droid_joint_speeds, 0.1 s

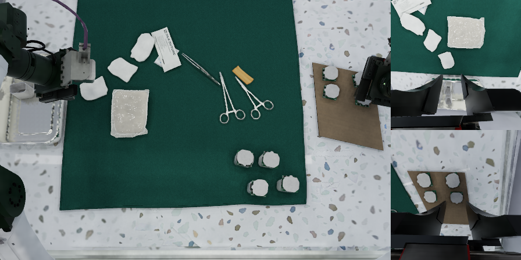R joints -13 116 82 -28 -1 -2, 445 -407 48, 47 -10 -88, -21 -98 0, 54. L joints 6 128 118 -79 30 95, 445 304 112, 8 -49 -87, -100 -4 -7, 46. Camera 160 8 843, 24 2 -97, 0 -100 -2

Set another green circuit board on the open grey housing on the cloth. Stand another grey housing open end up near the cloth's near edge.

[0.02, 0.04, -0.01, 0.03, -0.01, 0.01, 0.38, 0.32, 0.56, 0.68, -0.18, -0.13, 0.22, 0.49]
